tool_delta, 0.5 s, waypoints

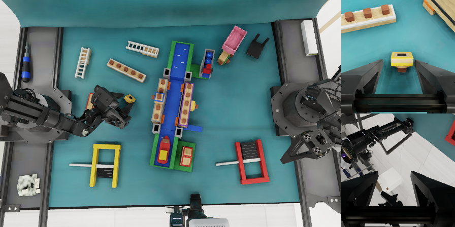R 291 539 3, -67 60 -44, 64 77 7, 49. L -168 775 212, 51 62 60, 76 1 -65, 48. Camera 800, 0 98 21, 100 0 0

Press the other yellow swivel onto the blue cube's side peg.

R500500500500500500501 L502505500499500499502
